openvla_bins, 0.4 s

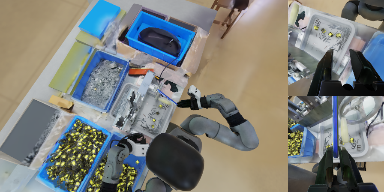R 178 43 686, -84 12 53, 37 -59 72, 9. L -13 204 652, 52 -8 85, -2 99 10, 28. Camera 853, 0 -27 -96

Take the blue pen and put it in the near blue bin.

102 164 134 92 111 95 0 128 128 128 128 128 128 88
